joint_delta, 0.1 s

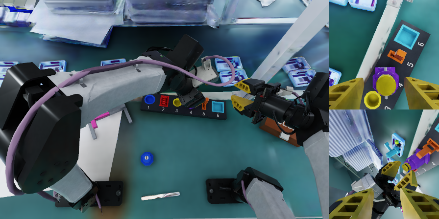R joints -28 55 34 -31 -57 68, 259 -211 180, 69 58 -43, -57 7 -82, 33. L joints -43 106 74 -28 14 21, 305 -105 98, 19 -51 -84, -93 -38 1, 50. Camera 22 2 590, 41 -1 -91, -2 -100 0

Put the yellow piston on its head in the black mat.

R500500500500500500501 L499498499492504506501
